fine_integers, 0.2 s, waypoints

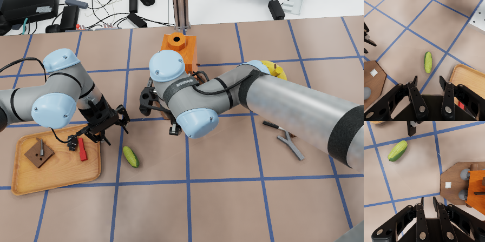R 480 20 91, -1 -1 -100, 99 -17 -1, 30. L 453 227 81, -27 -19 -94, -57 82 0, 65. Camera 166 -19 798, 42 4 -91, -3 -100 -5
48032,2000,9087,24029,20202,-283,2972,45324,22700,8096,8340,-26926,1428,6502

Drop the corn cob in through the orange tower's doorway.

48041,2006,9096,24029,20201,-267,2937,44909,22681,7491,8294,-26804,1516,6498
